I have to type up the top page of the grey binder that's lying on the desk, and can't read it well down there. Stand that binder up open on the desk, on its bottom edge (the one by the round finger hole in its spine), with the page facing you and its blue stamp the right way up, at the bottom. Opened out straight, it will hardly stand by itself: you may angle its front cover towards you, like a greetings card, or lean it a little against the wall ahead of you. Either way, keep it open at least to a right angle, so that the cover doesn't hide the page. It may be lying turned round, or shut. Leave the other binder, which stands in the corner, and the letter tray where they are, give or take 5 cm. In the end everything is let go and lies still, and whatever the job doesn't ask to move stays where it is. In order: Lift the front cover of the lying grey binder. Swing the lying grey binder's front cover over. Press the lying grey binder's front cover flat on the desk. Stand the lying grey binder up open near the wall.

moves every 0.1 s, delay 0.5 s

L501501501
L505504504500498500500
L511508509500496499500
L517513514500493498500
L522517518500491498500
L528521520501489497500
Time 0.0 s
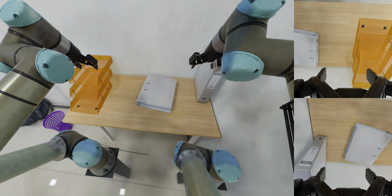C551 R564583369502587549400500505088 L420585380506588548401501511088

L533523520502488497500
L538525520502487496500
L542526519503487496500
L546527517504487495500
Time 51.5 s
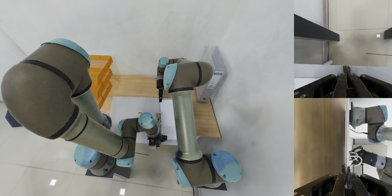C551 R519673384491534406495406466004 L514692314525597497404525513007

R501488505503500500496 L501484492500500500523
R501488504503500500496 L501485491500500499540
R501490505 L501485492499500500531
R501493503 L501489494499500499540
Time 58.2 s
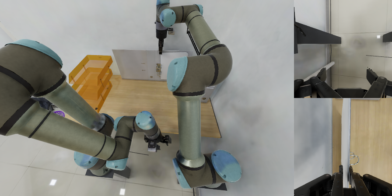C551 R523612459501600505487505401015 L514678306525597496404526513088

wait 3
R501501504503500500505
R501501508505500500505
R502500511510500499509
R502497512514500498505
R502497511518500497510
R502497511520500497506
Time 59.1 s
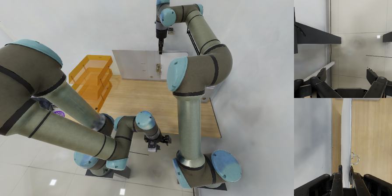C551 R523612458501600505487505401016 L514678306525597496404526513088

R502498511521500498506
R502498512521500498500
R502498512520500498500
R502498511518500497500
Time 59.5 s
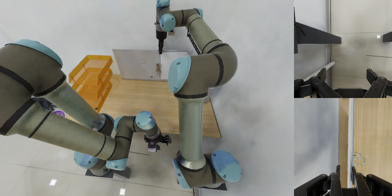C551 R523612462502598518487518403025 L514678306525597496404526513088

R502499510512500498500
R502499510508500499500
R502500511503500500500
R503503512
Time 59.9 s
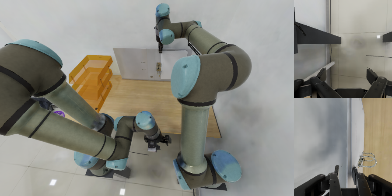C551 R524611467505590543488544411031 L514678306525597496404526513088

R502500508
R501496503
R501493499
R501492499
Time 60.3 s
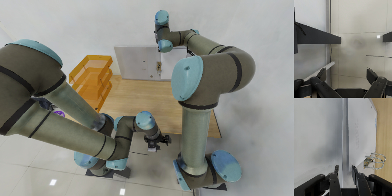C551 R524610471507582556489557418032 L514678306525597496404526513088

R501490499
R500489499
R500487497
R500487496
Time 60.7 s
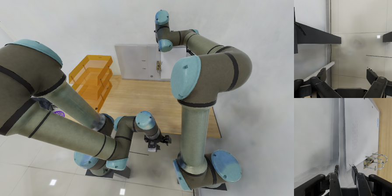C551 R524610473507582556490557418032 L514678306525597496404526513088

R500486494
R500486494
R500485493
R500486493
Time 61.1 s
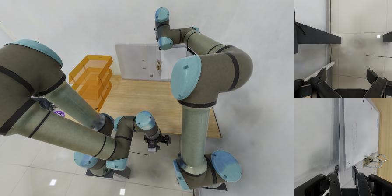C551 R524607473507582556490557418032 L514678306525597496404526513088

R500490495
R500495498
hold
hold
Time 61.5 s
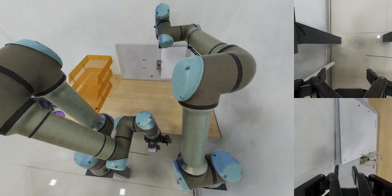C551 R524603471507582556490557418032 L514678306525597496404526513088

hold
R504495495
R514485483
R528472463
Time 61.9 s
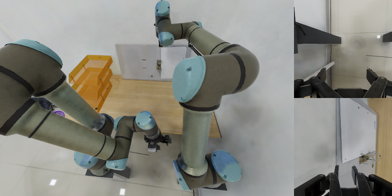C551 R524600470507582556490557418032 L514678306525597496404526513088

R541462444
R547458426
R549459413
R547466403
R543475399
R536487401
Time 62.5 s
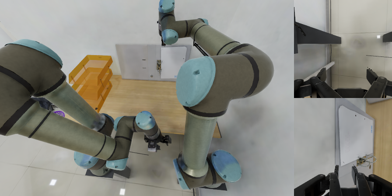C551 R530593461507582557489557418032 L514678306525597496404526513088

R527496409
R519503423
R513506441
R507507463
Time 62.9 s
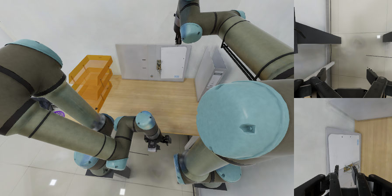C551 R547579429507582557489557419032 L514678306525597496404526513088

R503505484
R501502496
hold
hold
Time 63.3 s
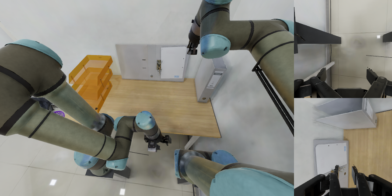C551 R556577398507582557489557419032 L514678306525597496404526513088

hold
hold
hold
hold
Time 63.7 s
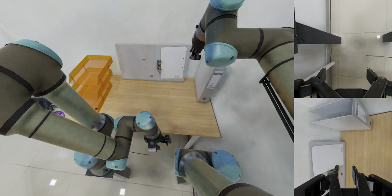C551 R557578391507582557489557419032 L514678306525597496404526513088

hold
hold
hold
hold
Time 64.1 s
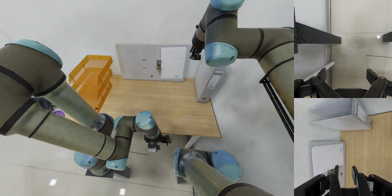C551 R557578391507582557489557419032 L514678306525597496404526513088

hold
hold
hold
hold
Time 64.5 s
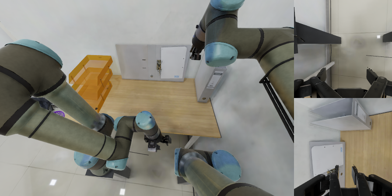C551 R557578391507582557489557419032 L514678306525597496404526513088

done
